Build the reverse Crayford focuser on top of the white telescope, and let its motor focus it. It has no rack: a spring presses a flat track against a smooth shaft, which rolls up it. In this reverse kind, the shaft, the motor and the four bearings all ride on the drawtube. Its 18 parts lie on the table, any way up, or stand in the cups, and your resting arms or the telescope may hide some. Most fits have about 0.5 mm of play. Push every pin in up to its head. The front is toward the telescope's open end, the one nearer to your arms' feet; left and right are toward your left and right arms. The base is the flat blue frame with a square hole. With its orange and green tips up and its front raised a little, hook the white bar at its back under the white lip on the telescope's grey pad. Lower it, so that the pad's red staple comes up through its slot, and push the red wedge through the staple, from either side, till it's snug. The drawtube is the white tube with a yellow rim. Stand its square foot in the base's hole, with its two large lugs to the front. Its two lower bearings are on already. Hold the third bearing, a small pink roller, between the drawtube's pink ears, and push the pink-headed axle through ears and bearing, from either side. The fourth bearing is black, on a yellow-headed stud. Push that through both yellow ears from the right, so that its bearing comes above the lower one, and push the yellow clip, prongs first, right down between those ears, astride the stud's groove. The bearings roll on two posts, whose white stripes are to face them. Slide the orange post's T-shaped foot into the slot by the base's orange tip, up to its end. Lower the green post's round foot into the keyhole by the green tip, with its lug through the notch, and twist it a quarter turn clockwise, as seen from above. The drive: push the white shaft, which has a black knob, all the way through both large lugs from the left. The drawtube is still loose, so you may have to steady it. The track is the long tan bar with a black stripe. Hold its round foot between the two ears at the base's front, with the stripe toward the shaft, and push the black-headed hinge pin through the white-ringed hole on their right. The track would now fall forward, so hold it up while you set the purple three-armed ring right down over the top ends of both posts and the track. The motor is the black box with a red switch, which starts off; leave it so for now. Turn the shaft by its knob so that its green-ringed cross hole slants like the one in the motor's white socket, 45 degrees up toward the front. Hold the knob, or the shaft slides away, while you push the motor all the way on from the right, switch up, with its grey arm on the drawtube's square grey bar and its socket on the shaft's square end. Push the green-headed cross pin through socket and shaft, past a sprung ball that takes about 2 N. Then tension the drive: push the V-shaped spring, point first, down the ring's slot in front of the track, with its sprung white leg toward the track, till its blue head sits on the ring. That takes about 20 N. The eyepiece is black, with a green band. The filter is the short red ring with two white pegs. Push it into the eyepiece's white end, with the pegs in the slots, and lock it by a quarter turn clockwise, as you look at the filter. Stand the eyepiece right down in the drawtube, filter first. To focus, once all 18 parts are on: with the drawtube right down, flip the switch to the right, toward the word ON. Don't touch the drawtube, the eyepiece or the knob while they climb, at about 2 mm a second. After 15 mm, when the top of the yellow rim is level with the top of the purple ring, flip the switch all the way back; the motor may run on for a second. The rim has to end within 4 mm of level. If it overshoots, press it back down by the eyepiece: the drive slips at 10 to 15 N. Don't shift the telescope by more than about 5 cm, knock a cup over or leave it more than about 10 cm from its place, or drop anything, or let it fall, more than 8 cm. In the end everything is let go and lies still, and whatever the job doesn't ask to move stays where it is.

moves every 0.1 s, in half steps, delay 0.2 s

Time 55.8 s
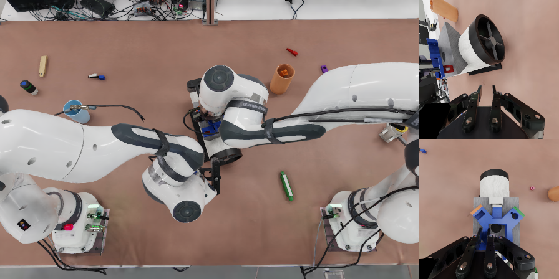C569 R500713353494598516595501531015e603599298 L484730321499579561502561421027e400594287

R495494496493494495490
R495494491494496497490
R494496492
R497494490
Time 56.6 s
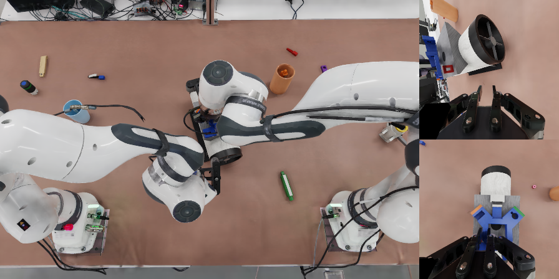C569 R500712352495599512594501534015e603599298 L484730321499579561502561421027e400594287

R502492495
R503492496
R503492496
R503492496
R502492499
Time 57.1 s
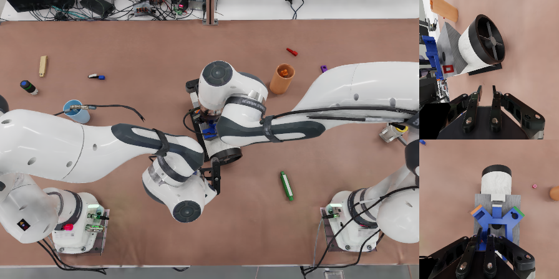C569 R500712351495599511594501534015e603599298 L484730321499579561502561421027e400594287

R502492499
R500494500
hold
hold
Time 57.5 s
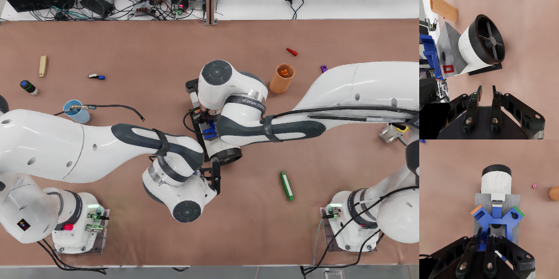C569 R500711351496599511594500535015e603598298 L484730321499579561502561421027e400594287

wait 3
R499504503
R498504505
R499506507
R498506510
R498508513
R496510514
R495510512
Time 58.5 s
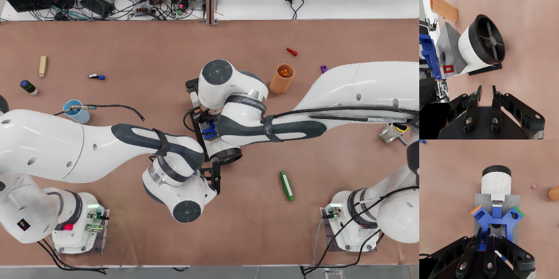C569 R500711351496599511594500535015e603598297 L484730321499579561502561421027e400594287

R495510512
R494510510
R494510510
R493510508
R493510508
R493508508
R492508506
R492506506
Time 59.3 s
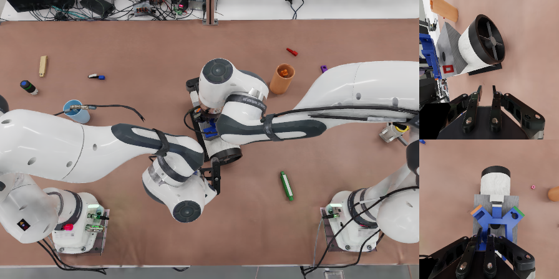C569 R501711352496599511594500535015e603598298 L484730321499579561502561421027e400594287

R493504504
R496500502
hold
hold
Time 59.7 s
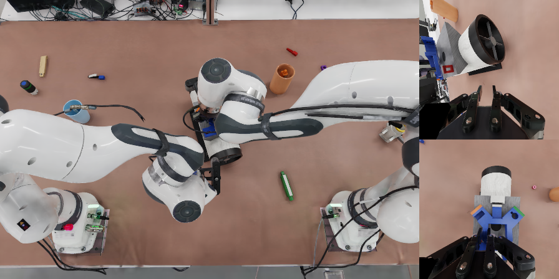C569 R500712353496599511594500534015e602599298 L484730321499579561502561421027e400594287

hold
R501500502
R500500504
R500500504
R499500507
R498502508
R498502510
R498502510
R497502511
R496502509
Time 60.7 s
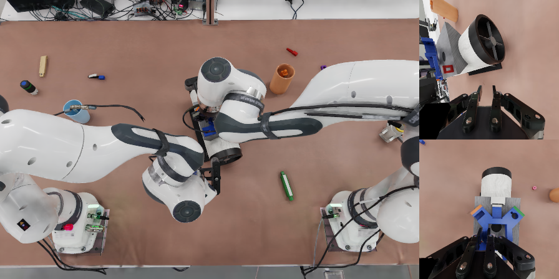C569 R499712353496599511594500535015e602599299 L484730321499579561502561421027e400594287

R496502509
R497502511
R496504514
R495504516
R493504517
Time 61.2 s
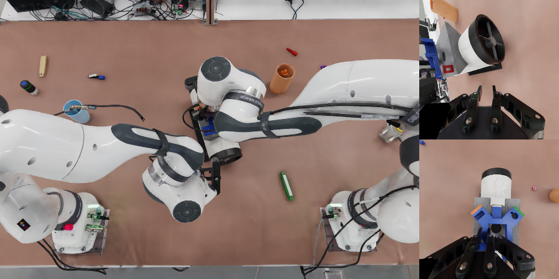C569 R499712354496599511594500534015e602600299 L484730321499579561502561421027e400594287

R494504514
R494502510
R497502506
R496502505
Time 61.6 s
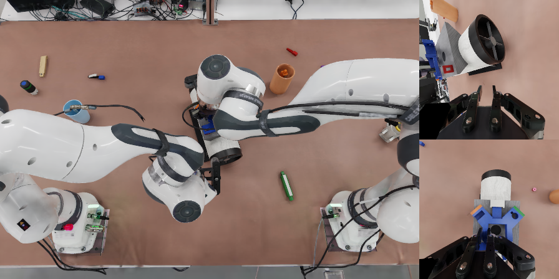C569 R499712356496599511594500534015e601600300 L484730321499579561502561421027e400594287

R496502505
R497502504
R497502504
R497502504
R497502504
R497502504
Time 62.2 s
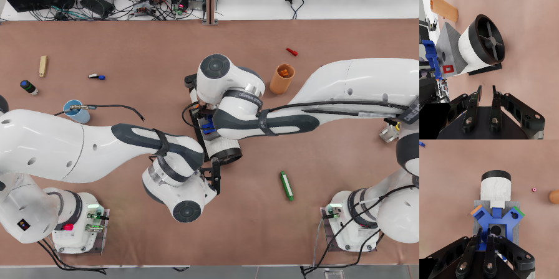C569 R499712356496599511594500534015e601600300 L484730321499579561502561421027e400594287

R497502504
R497502504
R497502504
R498504501504500500490
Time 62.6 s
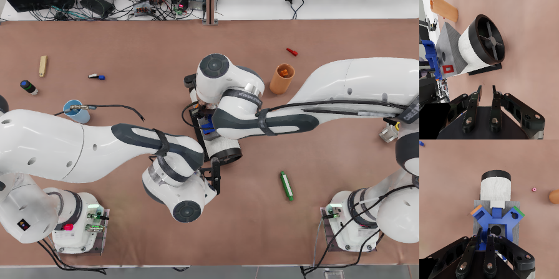C569 R499712356496599511594500534015e601600300 L484730321499579561502561421027e400594287

R498506501507500501490
R498508501510500502490
R498510501511502503490
R498510501512504505490
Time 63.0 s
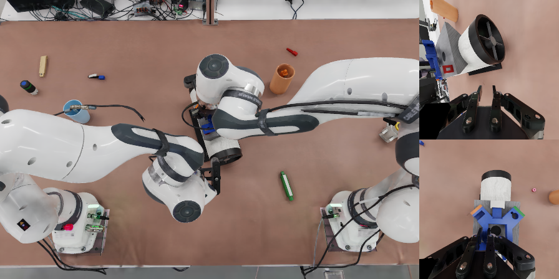C569 R499713356496599511594499535015e601600300 L484730321499579561502561421027e400594287

R498510501512504505490
R496510502510504506490
R496508502510506506490
R498508501508504507490
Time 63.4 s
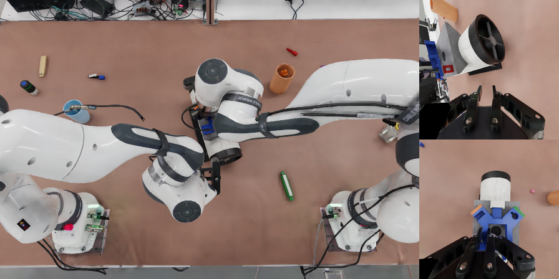C569 R499713356497599515594498534015e600600300 L484730321499579561502561421027e400594287

R498506501508502507490
R501506502507498505490
R503506501508496507490
R503508501508496507490
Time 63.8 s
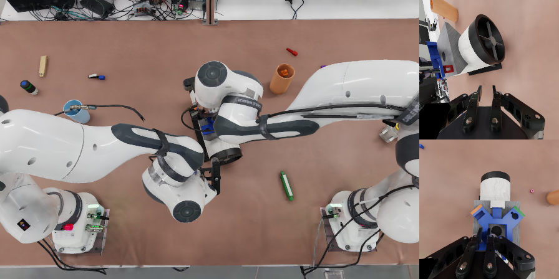C569 R499714356497599516594498533015e600600300 L484730321499579561502561421027e400594287

R504508500508494507490
R504508500509496504490
R503508501509498504490
R503508501509498504490
R501508502509500504490
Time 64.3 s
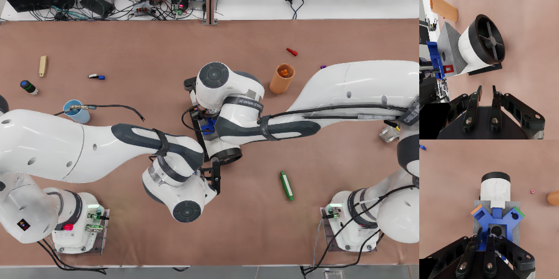C569 R499714356496599516594498534015e601600299 L484730321499579561502561421027e400594287

R501512502513500507490
R502516499518500508490
R502520499521500509490
R502524499521500509490
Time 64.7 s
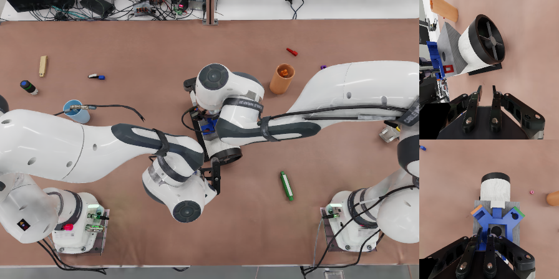C569 R499714356496598519594497534015e601600299 L484730321499579561502561421027e400594287

R502526499519498510490
R504530498519498510490
R503530496514498509490
R503530496508498507490
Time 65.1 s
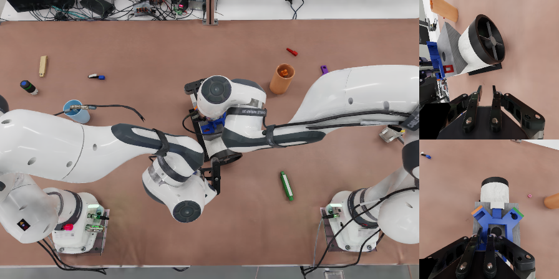C569 R498714356493596529594496533015e602599297 L484730321499579561502561421027e400594287

R503528496503498505490
R503528496
R503528496
R503528496
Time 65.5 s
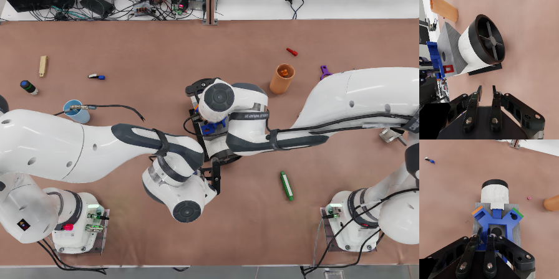C569 R498714356492595531594497534015e602598296 L484730321499579561502561421027e400594287

R503528496
R503528496
R503528496
R503528496
R503528496
R503528496
R503528496
R503524496
R503520496
R504518498
R504514498499498503490
R502510499
R502506499496496502490
R502502499
R503498501
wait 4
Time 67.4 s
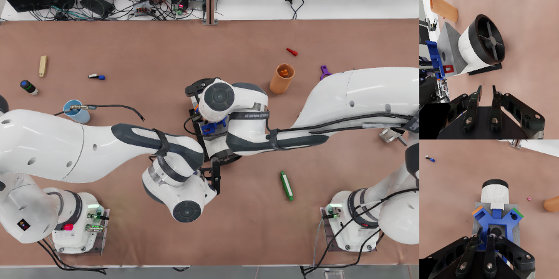C569 R499714356492595531593496535015e602598296 L484730321499579561502561421027e400594287

hold
hold
hold
hold
R500498500496498502490
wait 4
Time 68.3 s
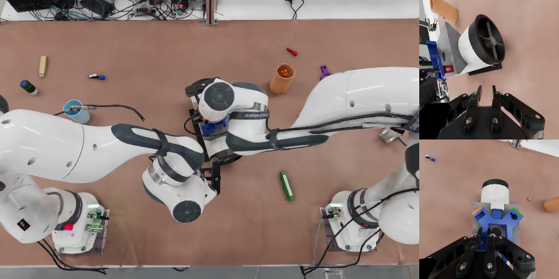C569 R499714356493595531593496536015e602598296 L484730321499579561502561421027e400594287

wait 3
R500500500
R500502500499500503490
R500502500502500504490
R500504500
R500504500503500505490
R500504500505500504490
R500506500506500506490
R500506500506500506490
R500506500506500506490
R502506499506500506490
R500506500506500506490
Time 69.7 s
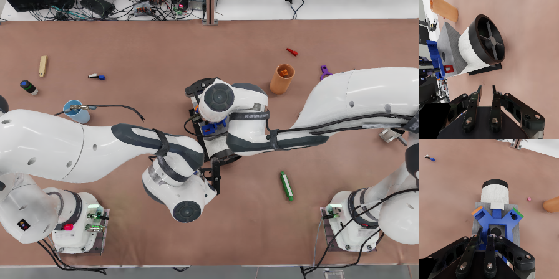C569 R499714356493595531593495536015e602598296 L484730321499579561502561421027e400594287

R500504500506500506490
R500504500504500507490
R500504500503500505490
R500504500503500505490
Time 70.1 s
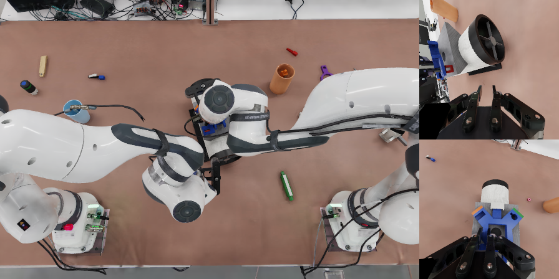C569 R499714356493594532593495536015e602598296 L484730321499579561502561421027e400594287

R500504500503500505490
R500504500503500505490
R500504500503500505490
R500504500503500505490
R500504500503500505490
R500504500503500505490
R500504500503500505490
R500504500503500505490
R500506500508500507490
R500510500514500509490
R500514500516500509490
R500514500517500511490
R500514500517500511490
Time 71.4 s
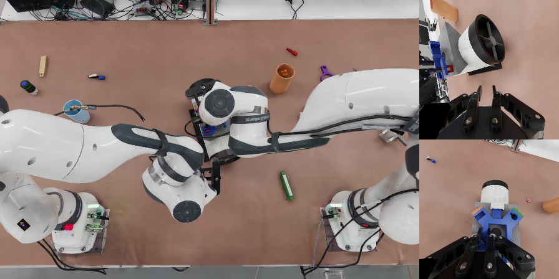C569 R499715356492593535593494536015e602598296 L484730321499579561502561421027e400594287

R500514500517500511490
R500510500512498510490
R500506500506498508490
R500506500503498505490
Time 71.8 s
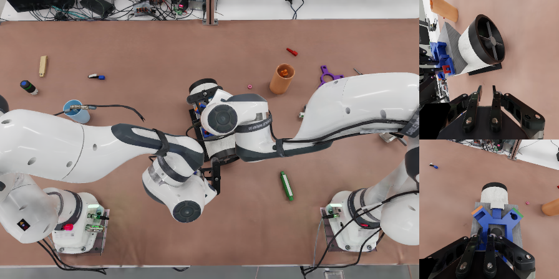C569 R499717356490589544593494535015e602598295 L484730321499579561502561421027e400594287

R500506500
R500506500
R500506500
R500506500
R500506500
R500506500
R500506500
R500506500
R500506500
R500506500
R500502500502500504514
R498500501500500500514
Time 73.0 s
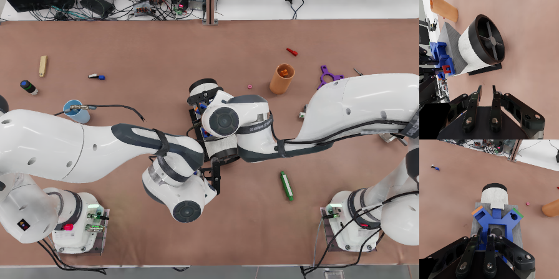C569 R499717356489589544593494535015e602598295 L484730321499579561502561421027e400594287

R498500501500500500514
R500500500500500500507
R507486492
R513470486
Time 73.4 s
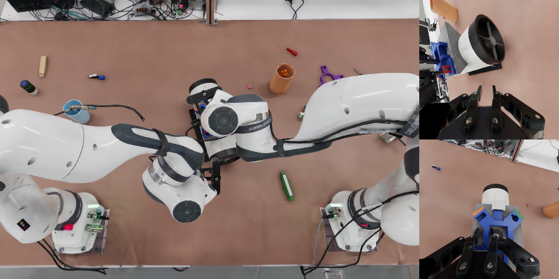C569 R498717357489589544593494536029e601599295 L484730321499579561502561421027e400594287

R523442479
R530416471499502503500
R559394482499498503500
R588382496500494504500
